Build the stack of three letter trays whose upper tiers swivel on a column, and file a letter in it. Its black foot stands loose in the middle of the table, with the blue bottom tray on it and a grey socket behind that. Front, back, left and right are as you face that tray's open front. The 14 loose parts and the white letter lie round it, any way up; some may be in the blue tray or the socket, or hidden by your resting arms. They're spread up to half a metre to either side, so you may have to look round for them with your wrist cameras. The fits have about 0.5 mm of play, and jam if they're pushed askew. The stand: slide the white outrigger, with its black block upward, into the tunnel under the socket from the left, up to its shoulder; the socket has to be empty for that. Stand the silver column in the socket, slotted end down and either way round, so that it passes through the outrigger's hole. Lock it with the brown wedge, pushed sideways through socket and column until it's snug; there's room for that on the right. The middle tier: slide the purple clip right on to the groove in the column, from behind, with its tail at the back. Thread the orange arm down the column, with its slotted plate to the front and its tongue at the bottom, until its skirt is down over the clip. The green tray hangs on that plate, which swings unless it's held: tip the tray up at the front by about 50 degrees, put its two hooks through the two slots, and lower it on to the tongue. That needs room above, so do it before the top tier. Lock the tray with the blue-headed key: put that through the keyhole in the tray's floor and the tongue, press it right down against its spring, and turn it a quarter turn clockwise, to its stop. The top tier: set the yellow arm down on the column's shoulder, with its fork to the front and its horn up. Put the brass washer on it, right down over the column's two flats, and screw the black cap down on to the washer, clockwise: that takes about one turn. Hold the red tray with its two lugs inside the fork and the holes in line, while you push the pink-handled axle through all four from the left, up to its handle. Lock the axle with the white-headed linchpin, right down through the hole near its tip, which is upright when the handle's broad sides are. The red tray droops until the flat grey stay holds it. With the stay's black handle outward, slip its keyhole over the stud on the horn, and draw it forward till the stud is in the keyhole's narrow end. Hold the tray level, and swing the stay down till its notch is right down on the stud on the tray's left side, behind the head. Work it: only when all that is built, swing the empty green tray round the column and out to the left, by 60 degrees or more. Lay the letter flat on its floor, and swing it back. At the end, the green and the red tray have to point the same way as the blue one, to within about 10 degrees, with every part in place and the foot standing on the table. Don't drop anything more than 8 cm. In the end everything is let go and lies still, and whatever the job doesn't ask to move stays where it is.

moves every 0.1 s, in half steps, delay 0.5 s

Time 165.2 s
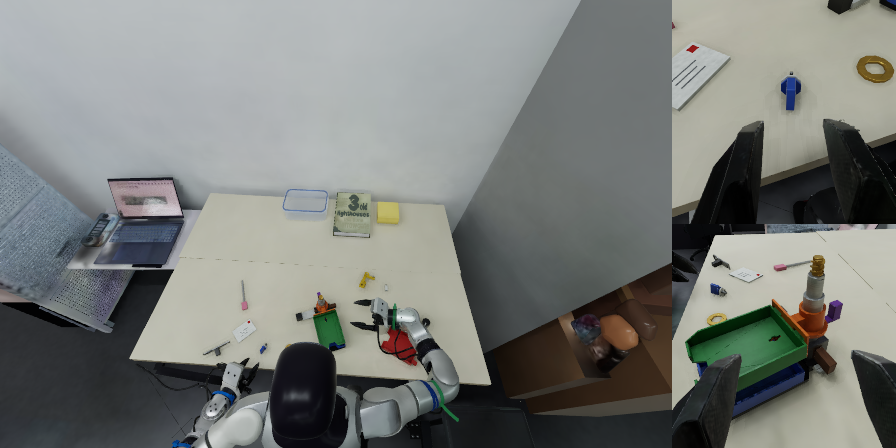C552 R510723331405525520520499598060e564696279 L430745300532546582593501463031e413690230

L510512529500508500490
L512518527498508500494
L511520517496506500500
L509518513
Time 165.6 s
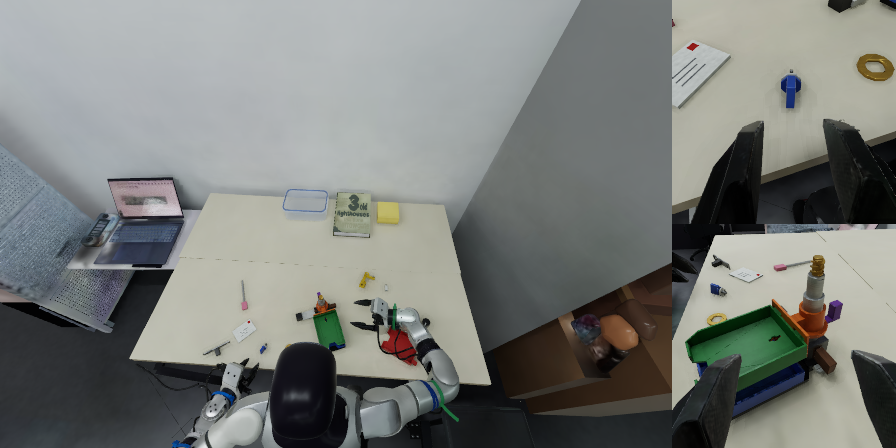C552 R510723331405525520520499598060e564696279 L430745300532547582593500463031e413690231

L509516513
L507512509
L505512508
L505510510
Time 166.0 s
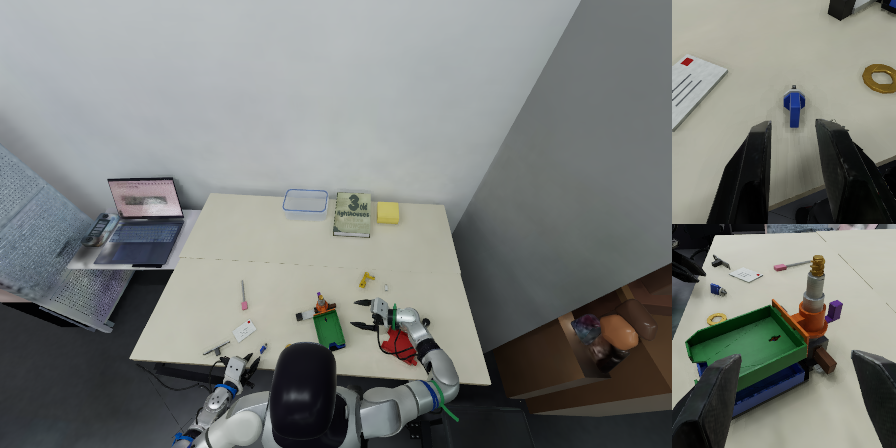C552 R510723331405525520520499598060e564696279 L431746305535545582592501460022e412693233

L507512513
L507510511
L506508504
L502506500
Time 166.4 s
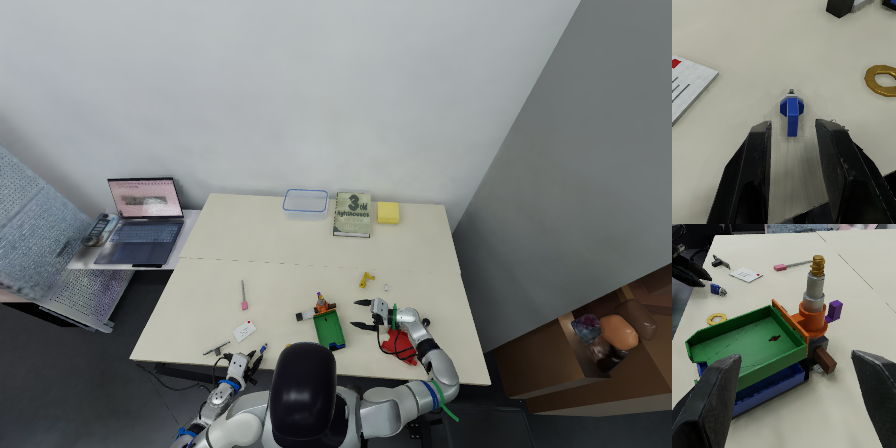C552 R510723331405525520520499598060e564696279 L433748307537546581591500459022e411696235

hold
hold
hold
hold
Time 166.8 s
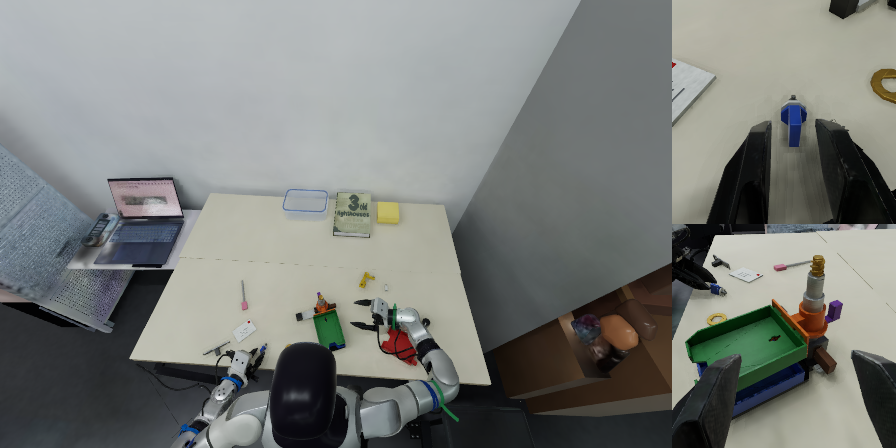C552 R510723331405525520520499598060e564696279 L434750309536546581591500459022e411698236

hold
hold
L502500500500502500477
L502500500500502500477
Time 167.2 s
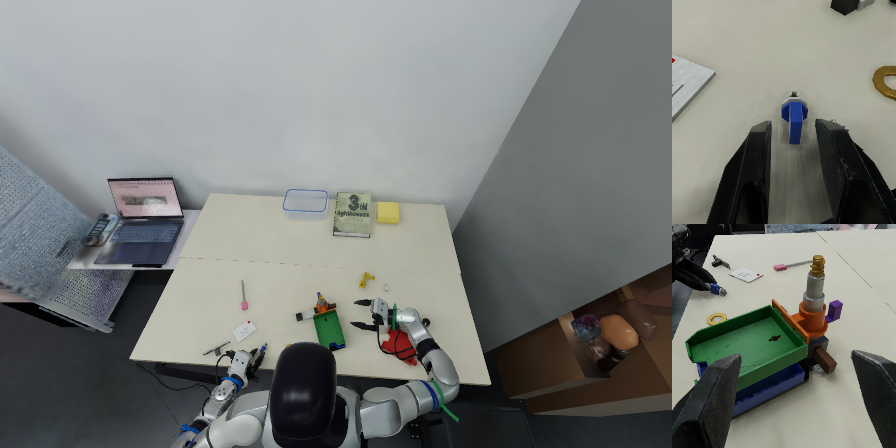C552 R510723331405525520520499598060e564696279 L434750309536547581591500459022e411698237

L500500500500500500490
L500500500500500500495
L500500500500500500495
L500500500500500500495
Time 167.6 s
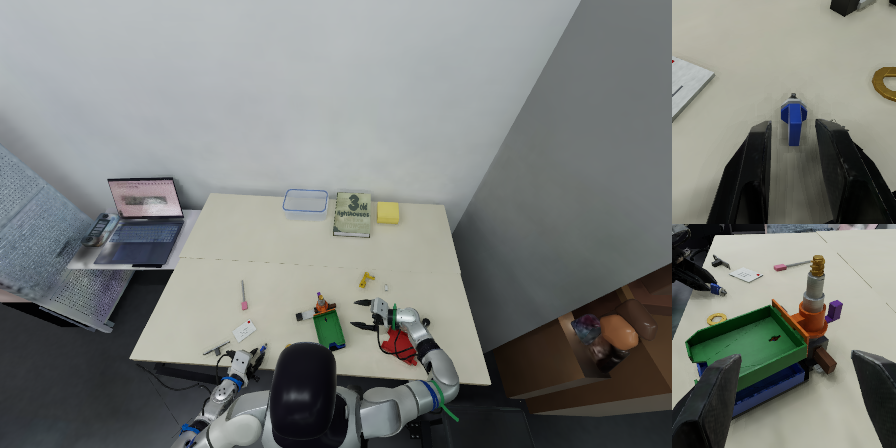C552 R510723331405525520520499598060e564696279 L434750309536546581591500459022e411698237

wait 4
R504498498 L512482503502504498495
R508498495 L524462506502508498495
R510496495 L545448511506516496495
R508494495500500500500 L561444519510520495495
R506492496 L569446521511522493495
R504494496 L571448519510524495495
